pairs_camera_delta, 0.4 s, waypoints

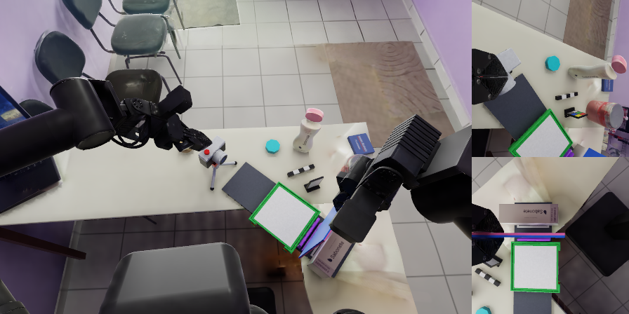R 232 108 605, 1 46 89, -77 -56 30, 5. L -85 -38 803, 62 21 75, 24 87 -44, 0. Camera 919, 0 -45 -89

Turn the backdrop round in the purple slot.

R: position x=-20 y=-40 z=-26 rotation rx=+17.7 ry=-11.3 rz=-12.7 grip=-5 | L: position x=+0 y=+0 z=+0 rotation rx=+0.0 ry=+0.0 rz=-0.1
